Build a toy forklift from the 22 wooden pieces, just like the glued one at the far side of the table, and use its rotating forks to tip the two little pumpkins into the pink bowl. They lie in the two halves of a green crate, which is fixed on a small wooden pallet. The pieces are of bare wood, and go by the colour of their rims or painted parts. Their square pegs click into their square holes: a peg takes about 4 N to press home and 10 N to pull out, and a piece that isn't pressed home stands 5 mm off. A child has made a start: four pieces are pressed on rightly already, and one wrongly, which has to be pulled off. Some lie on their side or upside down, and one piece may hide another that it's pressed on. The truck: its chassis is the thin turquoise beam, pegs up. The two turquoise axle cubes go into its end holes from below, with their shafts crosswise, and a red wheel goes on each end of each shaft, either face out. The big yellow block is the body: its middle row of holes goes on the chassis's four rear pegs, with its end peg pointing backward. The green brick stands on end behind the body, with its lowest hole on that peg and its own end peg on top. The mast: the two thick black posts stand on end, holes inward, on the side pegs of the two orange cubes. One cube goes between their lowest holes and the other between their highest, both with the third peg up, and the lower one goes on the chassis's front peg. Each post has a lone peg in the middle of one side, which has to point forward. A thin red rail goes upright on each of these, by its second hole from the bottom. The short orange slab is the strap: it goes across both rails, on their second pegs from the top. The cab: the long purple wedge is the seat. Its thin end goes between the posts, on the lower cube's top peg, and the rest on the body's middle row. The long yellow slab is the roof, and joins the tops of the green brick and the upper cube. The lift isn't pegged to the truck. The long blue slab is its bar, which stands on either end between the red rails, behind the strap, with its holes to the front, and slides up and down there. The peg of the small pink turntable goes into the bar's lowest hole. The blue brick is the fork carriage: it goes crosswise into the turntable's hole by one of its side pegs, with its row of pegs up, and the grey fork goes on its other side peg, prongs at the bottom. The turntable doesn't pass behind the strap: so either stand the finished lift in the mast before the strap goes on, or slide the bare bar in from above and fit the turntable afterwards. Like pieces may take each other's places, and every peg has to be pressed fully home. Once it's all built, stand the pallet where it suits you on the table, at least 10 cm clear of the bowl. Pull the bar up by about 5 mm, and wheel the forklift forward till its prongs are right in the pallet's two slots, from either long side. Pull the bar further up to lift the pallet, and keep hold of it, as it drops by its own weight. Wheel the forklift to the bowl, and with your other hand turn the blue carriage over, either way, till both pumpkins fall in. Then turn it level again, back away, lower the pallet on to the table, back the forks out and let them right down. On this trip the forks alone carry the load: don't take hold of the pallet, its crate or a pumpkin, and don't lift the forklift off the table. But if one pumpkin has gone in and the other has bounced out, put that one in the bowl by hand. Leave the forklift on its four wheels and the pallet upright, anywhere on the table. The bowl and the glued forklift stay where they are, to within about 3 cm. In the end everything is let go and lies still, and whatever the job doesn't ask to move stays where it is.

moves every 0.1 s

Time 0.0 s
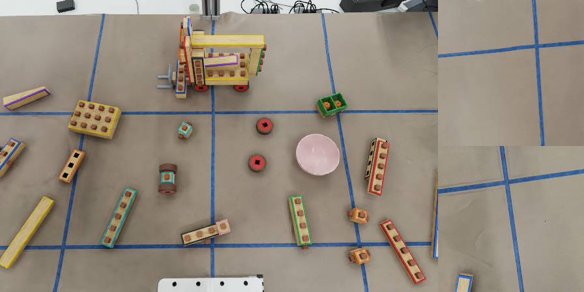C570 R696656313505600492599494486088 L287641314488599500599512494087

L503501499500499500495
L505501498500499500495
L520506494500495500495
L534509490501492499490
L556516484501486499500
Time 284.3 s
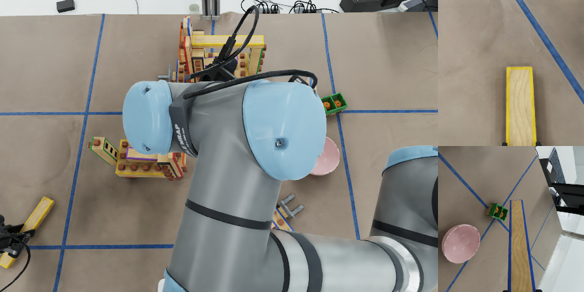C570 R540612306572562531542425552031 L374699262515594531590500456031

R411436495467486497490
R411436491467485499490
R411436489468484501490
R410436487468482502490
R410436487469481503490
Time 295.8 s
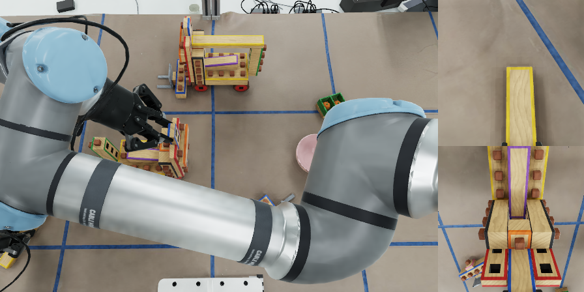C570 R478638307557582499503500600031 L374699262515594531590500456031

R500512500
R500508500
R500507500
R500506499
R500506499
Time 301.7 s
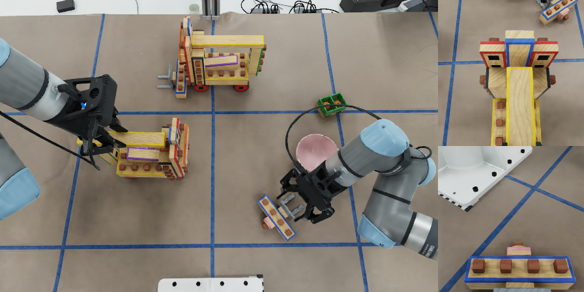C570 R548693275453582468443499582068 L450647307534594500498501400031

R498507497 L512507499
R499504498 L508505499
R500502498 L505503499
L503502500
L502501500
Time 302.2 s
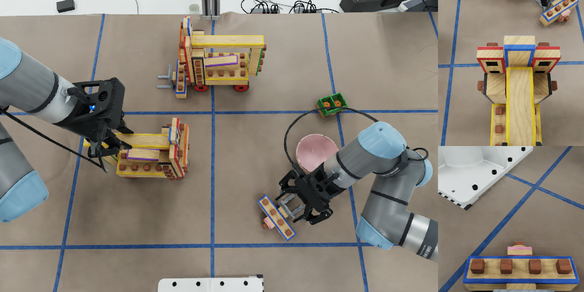C570 R547694274453582468443499582068 L452648307534594500498501400031

hold
hold
hold
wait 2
R500500500500501499460 L500500500499500499490
R500500500500501499460 L501500501498500498490
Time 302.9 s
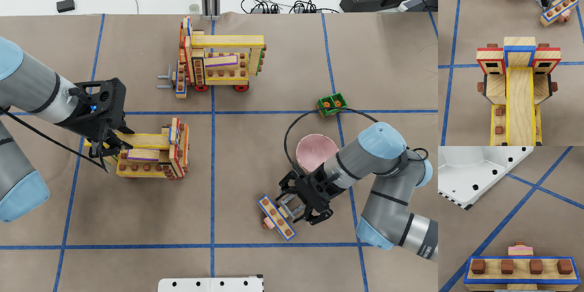C570 R548694274453582468443499582068 L452649307534594500498501400031

R500500500500501499460
R499500500
R499500500500500500460
R499500500500500500460
R500500500500500501460 L501500500
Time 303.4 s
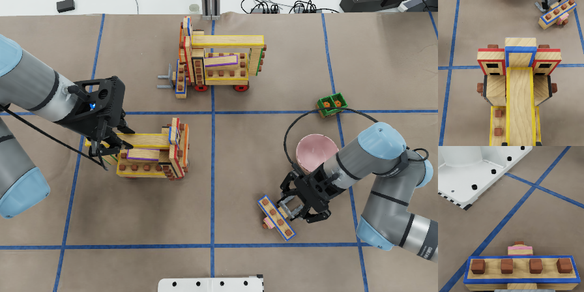C570 R548694274453582468443500582052 L453649307535594498498499400031

R500500500500500501460 L500501500
L500502500
L500503500
L500504500
L500504500
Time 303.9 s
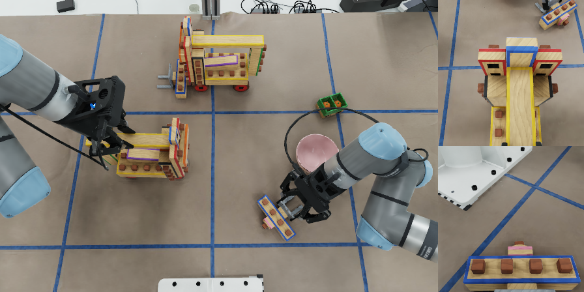C570 R547694274452582468443499582052 L453649307535593498498499400031

L500504500
L500504500
L500503500
L500503501
L500503500
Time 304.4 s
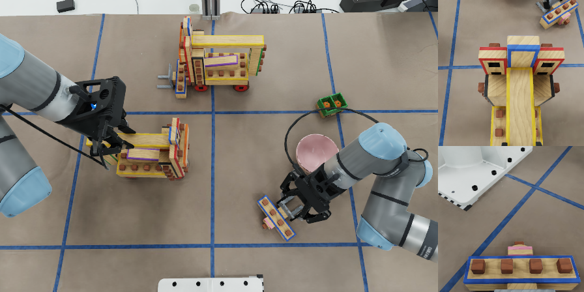C570 R547694274452582468443499582052 L453650308535593498498499400031

L500503500
L500503499
L500503498
L500503498
L499503499
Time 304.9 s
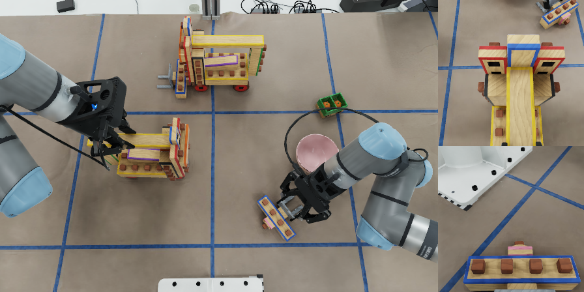C570 R547694274452582468443499582052 L453650308536593498498499400031

L499503499
L499502499
L499502499
L499502499
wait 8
L500502500
L500504500
L500506500
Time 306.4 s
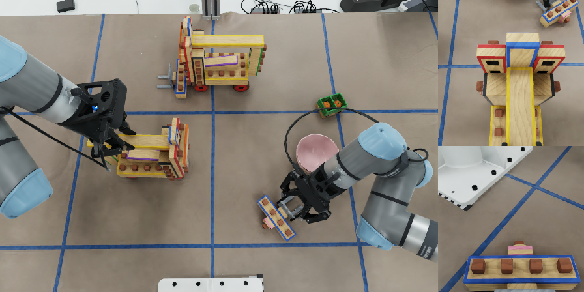C570 R547694274452582468443499582052 L453651307535594498498499400031

L500508500
L500508500
L499507500
L499506500
L499504500
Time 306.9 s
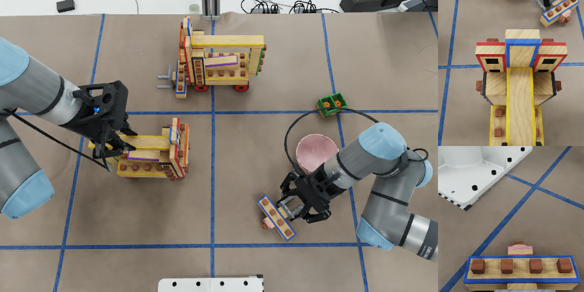C570 R548694274452582468443499582052 L453652307536593499498499400031

L499504500
L499503500
L499503500
L498503500
L498503500
L498503500
L498503500
L498503500
L498503500
L498503500
L498503500
L498503500
L498503500
L499501500499500501514
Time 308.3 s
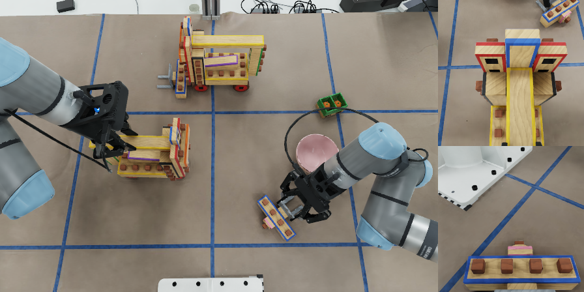C570 R548694274452582468443499582052 L453652307536593499497500400031

L500500500499500501514
L500500499499500501514
L500500500499500501514
L499497500500500501513
L498492500
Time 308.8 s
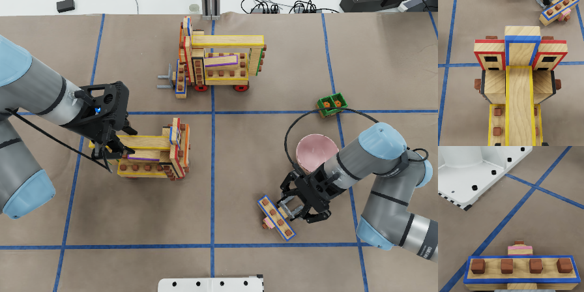C570 R548694274452582468443499582052 L453653307535594498498498400045

L493480501
L487467501500500499500
L479474502500500495500
L471484502500500491500
L460511502500500482500
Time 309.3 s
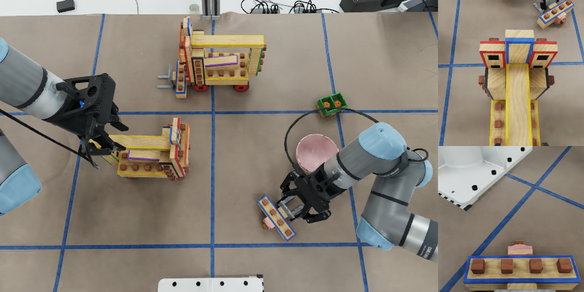C570 R548694274452582468443499582052 L449647307536593498497498400045

L450533502500500475500
L441552502500499470500
L449546500500500474500
L444553499500500472500
L454542498500500478500
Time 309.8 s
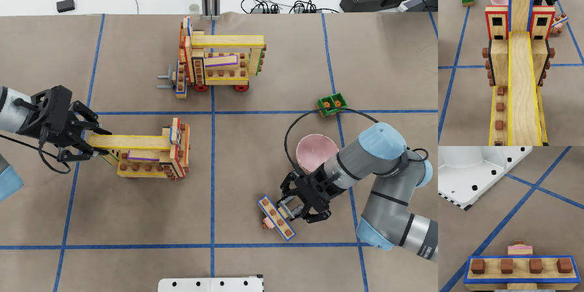C570 R548694274452582468443499582052 L437657308558581498497500400045

L455541498500500479500
L456540499500500479500
L465532499500500483500
L473524500500500487500
L483514500500500492500
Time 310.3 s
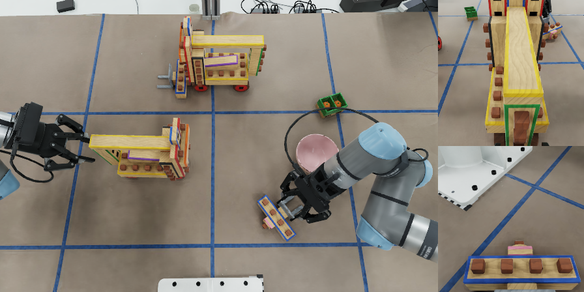C570 R548694274452582468443499582052 L424670307574567498497500400045

L491508501500500495500
L496504501
L498501501
hold
hold
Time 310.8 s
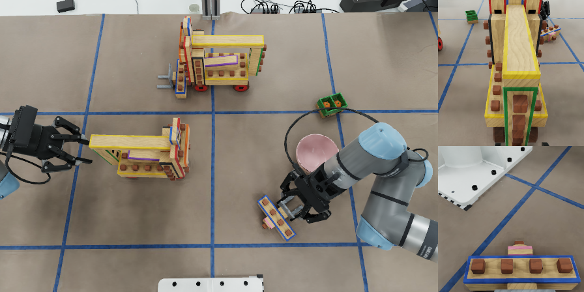C570 R548694274452582468443499582052 L422672307576564498497500400045

hold
hold
hold
L506504501
L511509501
L521517501
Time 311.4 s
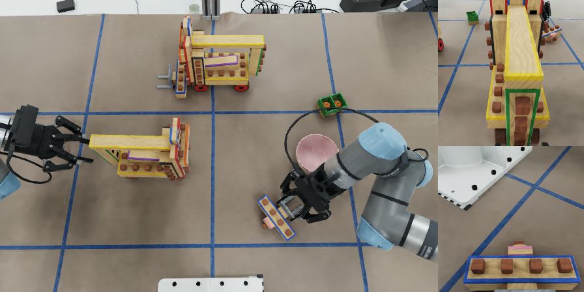C570 R548694274452582468443499582052 L423672308577564498498500400045

L529525499500499500500
L531526499
L530526498
L522519498
L515514498
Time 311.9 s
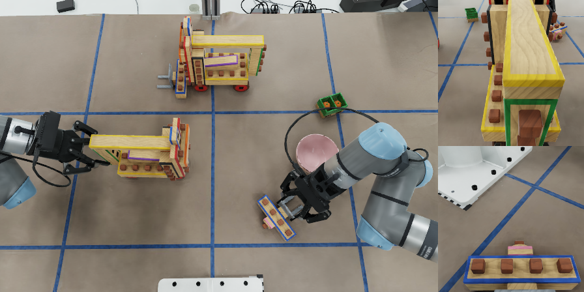C570 R548694274452582468443499582052 L431679308577564499498500400045

L509508498
L505505499
L502503499
L501502499
L500501499500500500460
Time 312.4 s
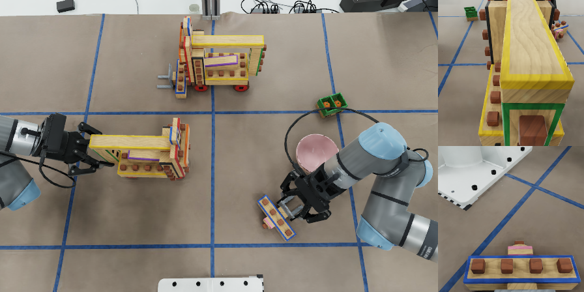C570 R548694274452582468443499582052 L433680308577564499499500400045

L500501499500500500460
L500500499500500500460
hold
L500500500500500500466
L500500500500500500468
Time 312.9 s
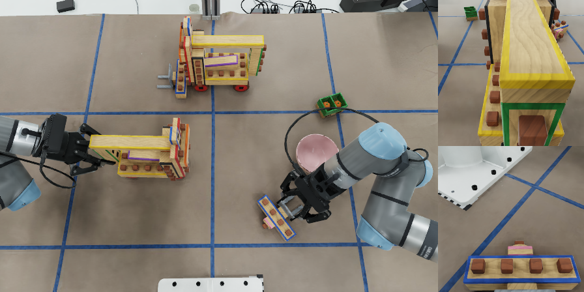C570 R548694274452582468443499582052 L433680308577564499499500400032

L500500500500500500468
L500500500500500500468
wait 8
R500495500
R500491500
R498479501
R497467503
R486470511500506500490
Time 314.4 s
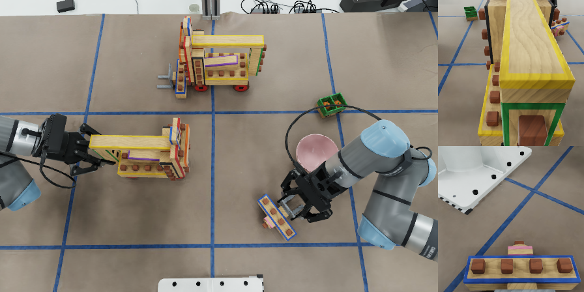C570 R547690274452582468443499582052 L433680308577564499499500400032

R476475519500510500490
R457487534500519500490
R440496547500526501490
R426504558500532501490
R417509565500536502490
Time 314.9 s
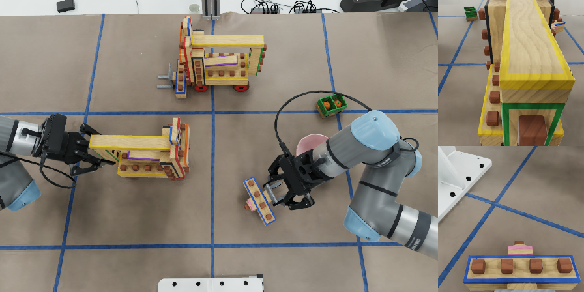C570 R534687285447582478461499592052 L433680308577564499499500400032

R414511565499537502490
R414511565499537502490
R426510555499532502490
R438508545499526501490
R457505531500518501490
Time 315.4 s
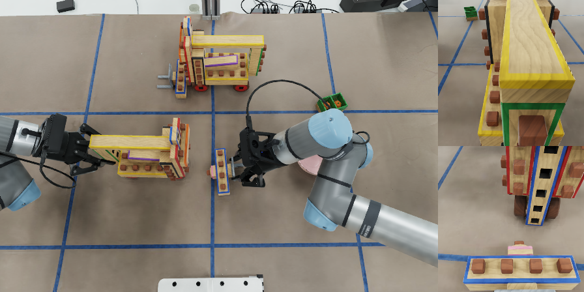C570 R511690303441581498495499600052 L433680308577564499499500400032

R472503519500512501490
R484502510500507501490
R491501505500503500490
R495501502
R497500500
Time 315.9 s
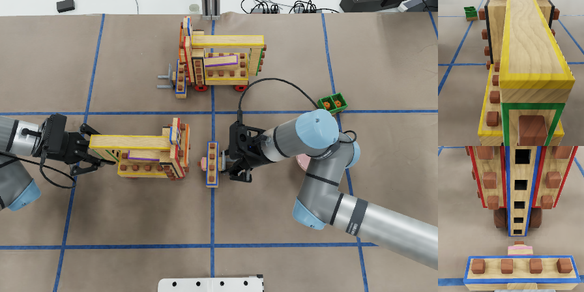C570 R506690307441581502503499600052 L433680308577564499499500400032

hold
hold
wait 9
R498502501
R496503501
R489506501499501500490
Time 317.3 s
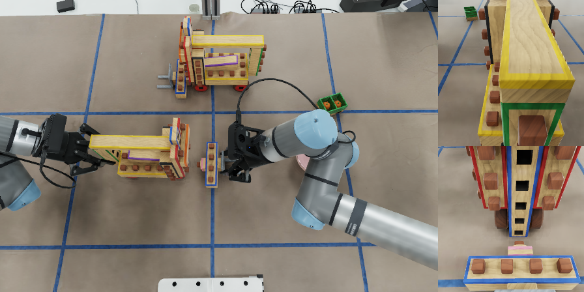C570 R505690306441581502503499600052 L433680308577564499499500400032

R483510501
R482510500
R483509500
R488506500
R492504500
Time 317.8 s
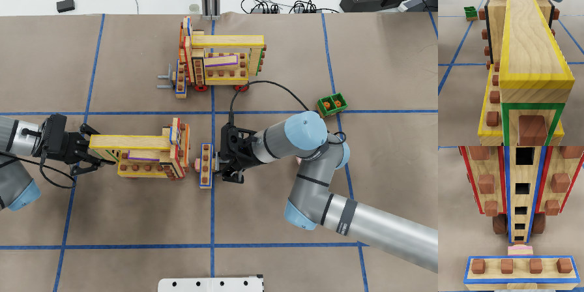C570 R501693306441581502503500600052 L433680308577564499499500400032

R495502500
R497501500
R498501500
hold
hold
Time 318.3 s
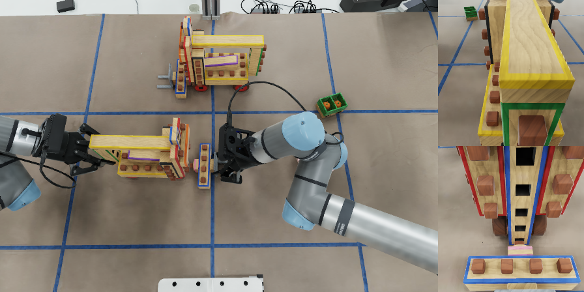C570 R500693306441581502504500600052 L433680308577564499499500400032

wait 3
R500499500501499499490
R499499501
hold
R498498500
R497498500
R496499500
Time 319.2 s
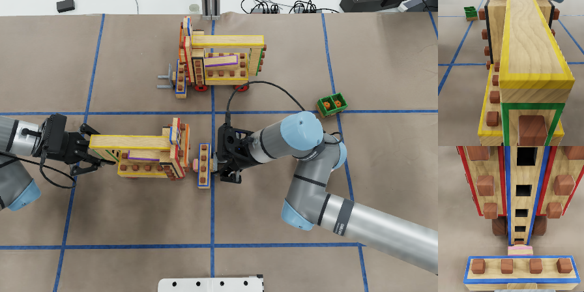C570 R500693307442582502503500600052 L433680308577564499499500400032

R496499500
R496499500
R497500500
R498501501
R498502501
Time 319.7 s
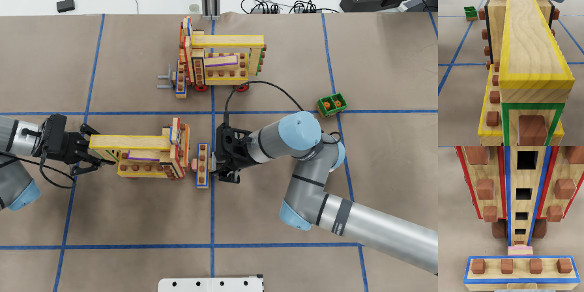C570 R499693307442582502503499600052 L433680308577564499499500400032

R498501501
R498501502
R499501502
R499501501
hold
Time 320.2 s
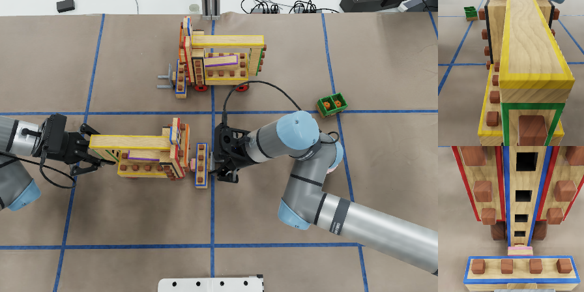C570 R498694307442582502503499600052 L433680308577564499499500400032

R499500500
R499499500
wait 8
R501500500501499501490
R501500500500499502490
R501500500500500504490
R501501500500500505490
R502501500500501506490
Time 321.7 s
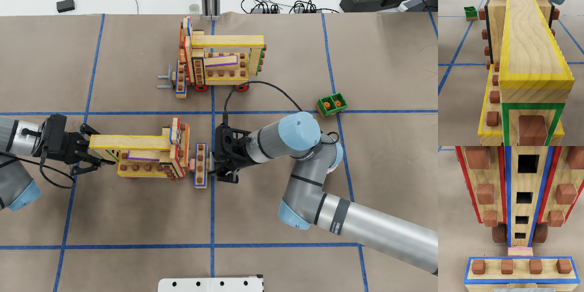C570 R498693307440580502502499600052 L433680308577564499499500400032

R502501501500501506490
R502501501500501506490
R502502501500501505490
R502502501500501504490
R502502502500501503490
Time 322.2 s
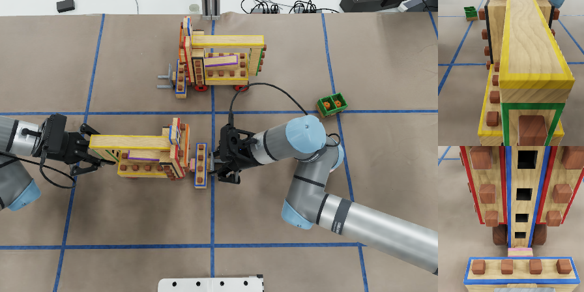C570 R498693307435576502503499600052 L433680308577564499499500400032

R502502501
R502502501
R502502501
R501502501
hold
